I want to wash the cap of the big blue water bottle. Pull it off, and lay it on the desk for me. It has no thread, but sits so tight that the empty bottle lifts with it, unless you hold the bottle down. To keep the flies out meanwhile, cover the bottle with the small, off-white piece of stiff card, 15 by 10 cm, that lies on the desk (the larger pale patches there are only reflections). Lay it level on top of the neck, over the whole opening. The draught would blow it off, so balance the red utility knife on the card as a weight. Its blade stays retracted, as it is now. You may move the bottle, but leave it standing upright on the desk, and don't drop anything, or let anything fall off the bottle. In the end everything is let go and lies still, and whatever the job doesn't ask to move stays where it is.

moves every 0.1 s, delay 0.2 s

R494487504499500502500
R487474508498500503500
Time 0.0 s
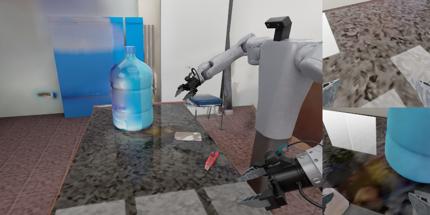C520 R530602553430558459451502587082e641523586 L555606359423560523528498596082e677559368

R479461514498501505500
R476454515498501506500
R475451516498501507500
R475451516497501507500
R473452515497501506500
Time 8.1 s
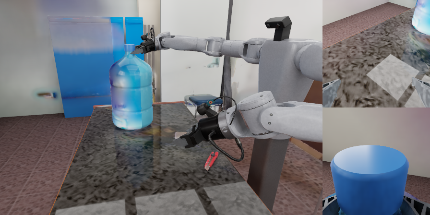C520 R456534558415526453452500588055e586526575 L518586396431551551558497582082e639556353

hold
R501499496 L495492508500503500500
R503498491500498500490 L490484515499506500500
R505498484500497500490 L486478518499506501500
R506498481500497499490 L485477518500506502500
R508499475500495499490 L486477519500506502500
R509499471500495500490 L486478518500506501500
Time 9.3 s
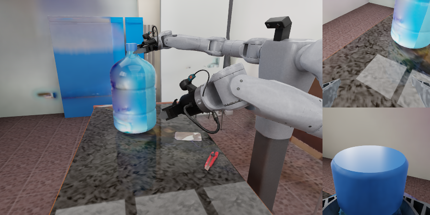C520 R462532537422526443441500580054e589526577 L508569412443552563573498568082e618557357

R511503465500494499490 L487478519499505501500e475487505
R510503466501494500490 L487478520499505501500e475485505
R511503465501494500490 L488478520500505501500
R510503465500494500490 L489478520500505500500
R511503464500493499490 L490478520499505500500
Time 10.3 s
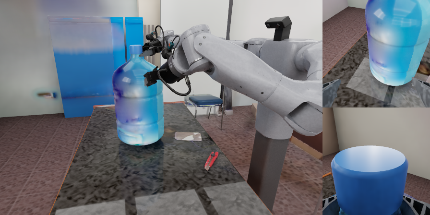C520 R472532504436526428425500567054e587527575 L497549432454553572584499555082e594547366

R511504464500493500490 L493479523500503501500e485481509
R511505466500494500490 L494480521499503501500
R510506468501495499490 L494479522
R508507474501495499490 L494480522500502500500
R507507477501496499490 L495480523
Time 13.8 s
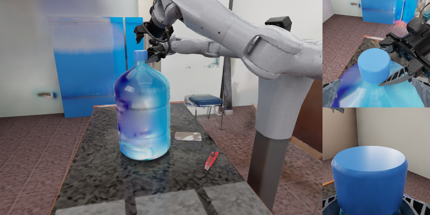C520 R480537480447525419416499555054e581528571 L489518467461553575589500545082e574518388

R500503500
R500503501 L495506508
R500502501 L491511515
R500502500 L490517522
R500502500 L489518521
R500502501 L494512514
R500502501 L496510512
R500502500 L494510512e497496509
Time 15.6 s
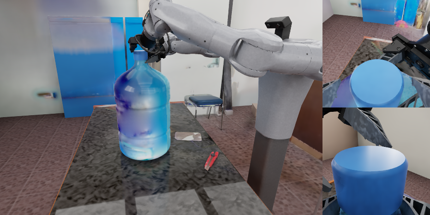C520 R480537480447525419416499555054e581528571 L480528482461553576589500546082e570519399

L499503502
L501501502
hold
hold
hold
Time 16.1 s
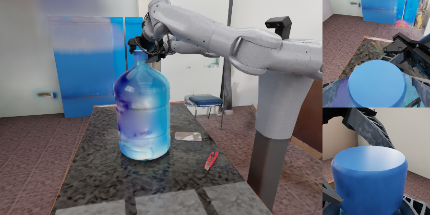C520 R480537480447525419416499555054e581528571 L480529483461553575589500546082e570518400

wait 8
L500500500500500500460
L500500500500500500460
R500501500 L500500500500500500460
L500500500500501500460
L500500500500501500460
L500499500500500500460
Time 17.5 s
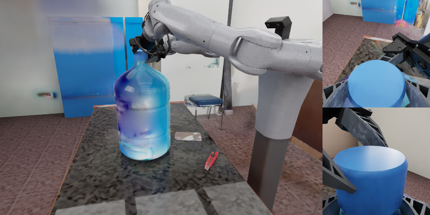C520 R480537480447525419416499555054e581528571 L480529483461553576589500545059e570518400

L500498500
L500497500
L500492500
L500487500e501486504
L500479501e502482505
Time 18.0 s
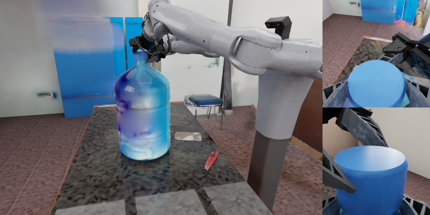C520 R480537480447525419416499555053e581528571 L480529483462554575589500545059e570517400

L500474501
L500474501
L500486501
L500488501
L500490501
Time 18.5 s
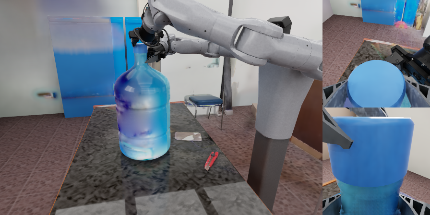C520 R480537480447525419416499555053e581528571 L480521483461553576589500546059e570512402

L499493500
L499494499
L499494499
L499494499
L499494499
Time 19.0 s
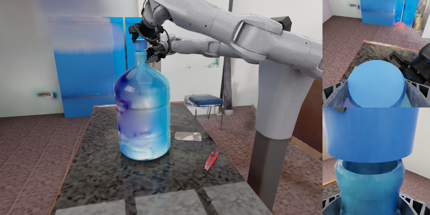C520 R480537480447525419416499555053e581528571 L480517483462553576589500545059e570509404

L500496499
L499498499
hold
hold
hold
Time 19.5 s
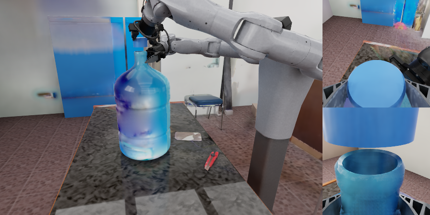C520 R480537480447525419416499555053e581528571 L480516483462553576589500545059e571508404

hold
R500501501500500499530 L509499489
R500501501500500499530 L519500480
R507497511500499499524 L523500473
R515492521499499500505 L525501473
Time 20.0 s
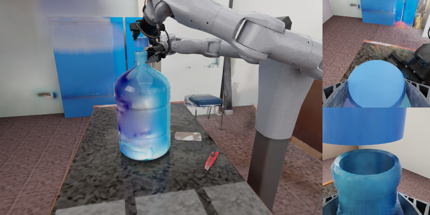C520 R480537480447526420417500555077e582528572 L483516480461553575589501545059e572509399

R517485529 L524504474
R518483530500500502500 L524508474
R519487528503497504500 L522515476500502499490e519506467
R520491527506495505500 L520520477e519505470
R519498522509492506500 L517525477499501500490
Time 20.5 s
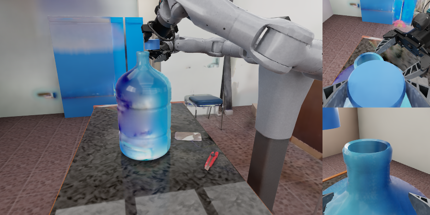C520 R488537491449528419415499553082e589527577 L495518468462553576590500544059e579514381

R517503518512490507500 L517525479500502500490
R516506516512489508500 L517527479
R517505515512489508500 L517527479500502499490
R517507516513489507500 L517527480
R517506515512489508500 L515529481500502499490
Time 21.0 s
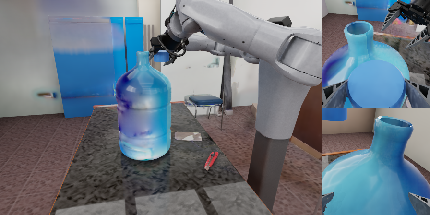C520 R499543501461543419408479533082e596526580 L505530457465553577591501540059e589520368

R516506515512489508500 L515531483
R517507515513489507500 L514532484500502499490
R517507513513489508500 L512533486
R518509512512488508500 L510534487500501499490
R518512511513488507500 L510536489500502499490
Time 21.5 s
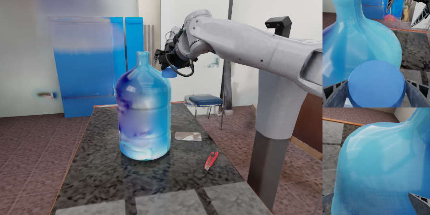C520 R507550510470560425408462507082e598525582 L512544449468553579593501537059e597526360

R517514511513489507500 L509537490
R517515508513488507500 L507537492500502499490
R517517508513488507500 L506537494
R517520505513488507500 L504538495500501499490
R517522505513488507500 L504538496500502499490
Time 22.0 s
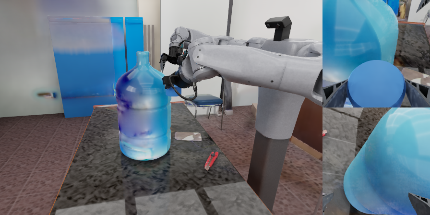C520 R515560515477573436413455480082e601525583 L515560445471553580594501534059e602531357

R517525503513488507500 L503538496
R516526502513488506500 L503538497500501499490e501519502
R516527500512489506500 L503538498500502499490e500520503
R514528499511490506500 L503536499
R515529498511489505500 L502536498500501499490
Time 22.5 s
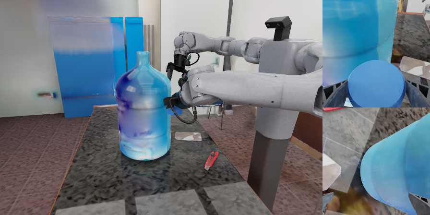C520 R523576518479586454427454449082e604526584 L517580443474553581595501530059e603538357

R514529497511489505500 L503538497
R514529496511490505500 L504538497500502499490
R514529496511490505500 L504538497
R514529496511490505500 L503538498500501498490
R514530496511490505500 L503538498500502499490
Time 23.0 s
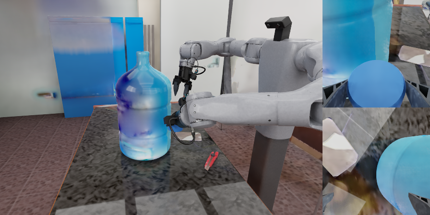C520 R530592518476592470443462428082e605528584 L518598442476553581596501528059e602545359

R514530495511489504500 L504538498e498521509
R514530495511489504500 L504538498500501499490e499522509
R514530495511490505500 L503536499501501499490
R515530495511490504500 L502536498500502499490
R514530495511490504500 L503537498
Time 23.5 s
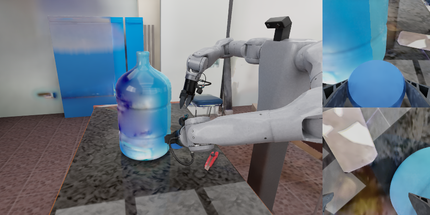C520 R535609518471595486460475412082e603530583 L519616441478553582597501525059e600553363

R514530495511490504500 L504537498
R510518494506493501500 L504524499
R509516495505494501500 L503521499500501499490
R505517498507494504500 L501521498
R510519497507494502500 L503524498
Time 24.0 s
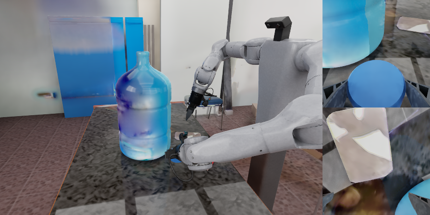C520 R540621517465594497474488404082e598532581 L519630440480553583597501523059e598559368

R506510496504496501500 L502516499500501499490
R504507497503497501500 L502513500e499510508
R502506498503497501500 L501512500
R503507498502497501500 L501510500
R501505499502498501500 L501509499
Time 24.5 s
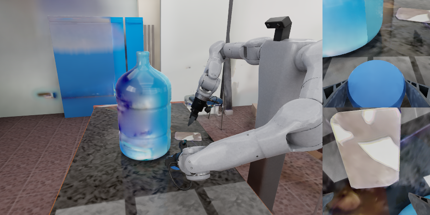C520 R543628517462593503481496402082e594535579 L520638440482553583598500521059e596563372

R501504499502499500500 L501507500
R499502498502499501500 L501507500500501500490
R500502499 L501506500
R500502499502498501500 L501507499
R500502499 L502507500
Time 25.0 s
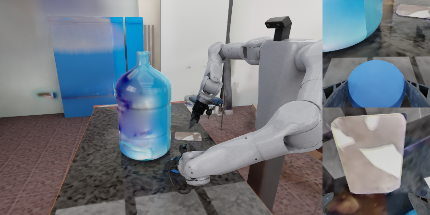C520 R544631516461592505484498401082e592536578 L520641439482553583598501521059e596565374

L502506500
L502503500
R497498500 L502502500
R497498500 L502502500
R498498499 L502502500
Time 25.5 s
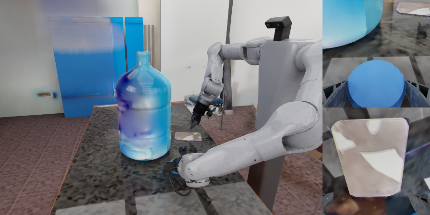C520 R545632516460592506485500401082e591537578 L520643439482553583598500521059e595565375

R498498499 L502502500
hold
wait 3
R491503502500500500463 L500500500500500500522
R483506504500500500463 L500500500500500500522
R478506505500500501477 L500488496500500500518
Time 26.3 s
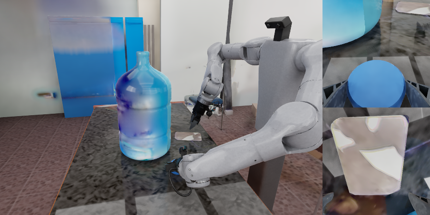C520 R544632516460592506485500401075e591537577 L521643439482553583598500520060e596565375

R478506505500500500495 L501476493
R478506505 L500468491499501500500
R477506505 L501466492
R478506505 L509474497496506502500
R478506505 L517483501493510502500
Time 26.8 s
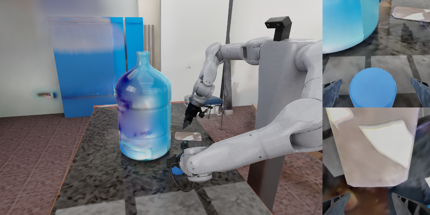C520 R532636519461592506485500401045e587537575 L522633437484554583598499519080e598560369

R478506504 L522491507492513502500
R478507504 L523496508491514502500
R481508504 L524497509490514501500
R484510504 L524496509490514502500e500496498
R491513502 L524496509490515502500e499497499
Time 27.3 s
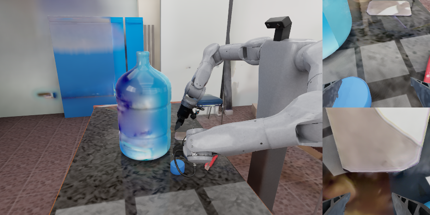C520 R522639522460592506485500401045e584538572 L534630439501566575600503496080e599555365

R497515500 L524496510491514502500
R501515500 L524497510491514502500
R502514501 L524497509491514501500
R502509501 L514497506494509501500
R502506500 L510497506496507501500
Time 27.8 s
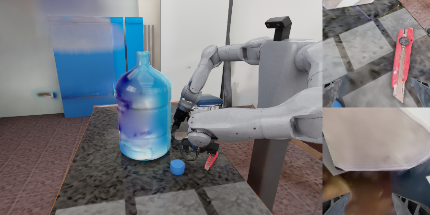C520 R519645522460592505485499401045e581540570 L547630443516579559595503470080e598552365

R501505500 L512499504495508501500
R501505501 L512498506495508501500
R501504501 L509498505496506501500
R501503500 L505498503498503501500
R501503500 L504498502498502500500
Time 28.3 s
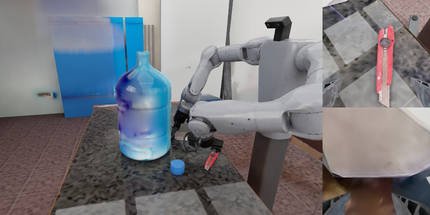C520 R519646522460592506485500401045e581541569 L553629445522584550591502458080e596550366

R502504501 L504499501498503500500
R502504501 L504499502498503501500
R502504501 L504499503498503501500
R501503500 L504498503498503500500
R501503500 L504498502498503500500
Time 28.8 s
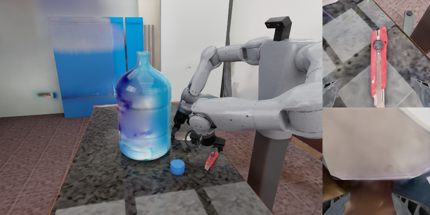C520 R519647522460592505485500401045e580541569 L556629446524585546589501454080e595550366

R501503500 L502499501498502501500
R501503501 L501499501
R501502501
hold
hold
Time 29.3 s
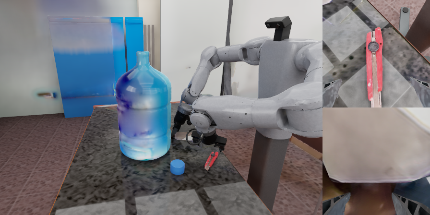C520 R519648522460592506485500401045e580542569 L558629446525587544587500451080e594550367

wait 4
R503500500 L502508504500501500476
R505500500 L504516509500501500476
R511501499 L507521511500501499487
R516501498 L507521511
R519501497 L506519509
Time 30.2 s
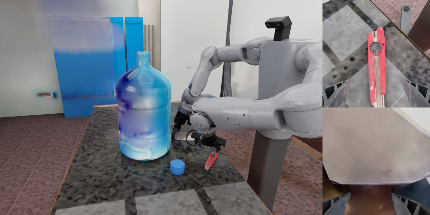C520 R521648522460591505485500401045e581542569 L558634449524587543587500450057e593551369

R519501497 L506516508
R519501497 L506514507
R520501497 L505512506
R520501497 L505512505
R519501497 L505512505
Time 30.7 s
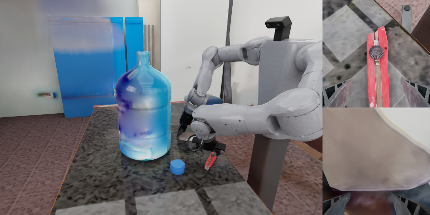C520 R529648520460591505485499401045e583542571 L560641453525587543587500450057e592555372

R519501497 L505510504
R520501497 L504508503
R520501497 L503506502
R519501497 L503506502
R519501497 L502506502
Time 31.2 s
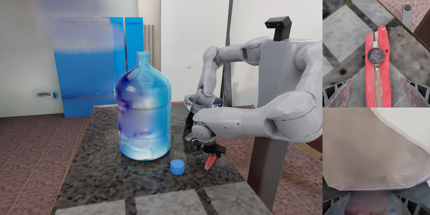C520 R537648518459591505485499401045e585542572 L561645455525587543587500450057e591558374

R520501497 L503506502
R520501497 L502504501
R520501497 L502502500
R512486498 Le503505500
R504475500 Le503505500
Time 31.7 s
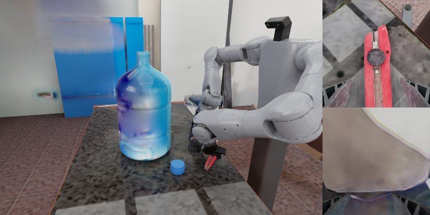C520 R546648516459591505485499401045e586542573 L562647456525587543587500450057e591559374

R495476500
R502482498
R509487497
R510489496
R508491497
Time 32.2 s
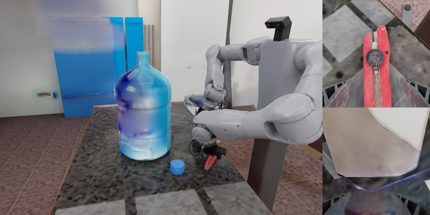C520 R550639515461592506486500401045e589540576 L562647456525587543587500450057e592559374

R506492498
R504493499
R504495499
R503495499
R503495499
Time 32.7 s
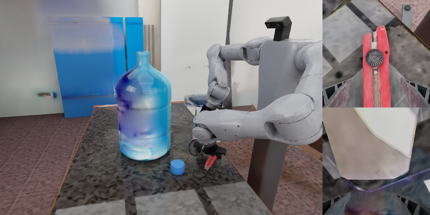C520 R554637514461592506486500401045e590539577 L562647456525587543587500450057e592560374

R502495499
R502495499
R501497499
R499498500
R499498500
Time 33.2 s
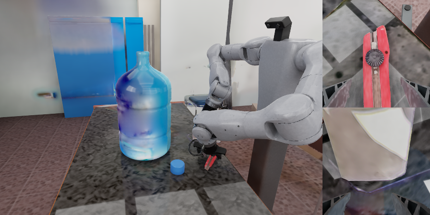C520 R556635514461592506485500401045e591539577 L562647456525587543587500450057e592560374

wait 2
R498499500
hold
R499499500496501502493 L500500500500500500460
R500499500492502504493 L500500500500500500460
R504501503488505504500 L500500500500500500460
R505502503486506504500 L500500500500500500470
